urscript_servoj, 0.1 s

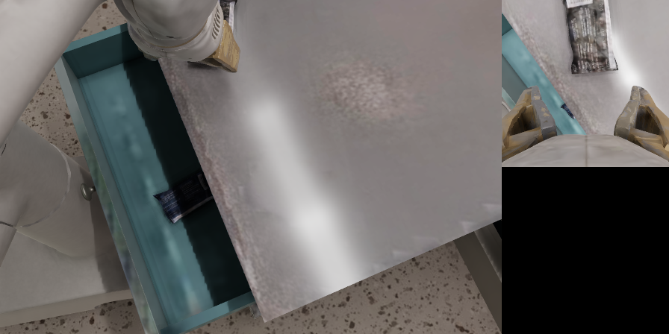R joints -23 -3 67 95 7 75 -26, 321 35 62, 9 22 -97, 93 -36 1, 94. Camera 329 -299 625, 6 30 -95, 98 -19 0
servoj([-0.3995, -0.0591, 1.1659, 1.6508, 0.1203, 1.3132, -0.4581])
rq_move(105)

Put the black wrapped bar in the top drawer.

servoj([-0.3113, 0.0142, 1.1873, 1.6027, 0.0615, 1.3331, -0.4466])
rq_move(97)
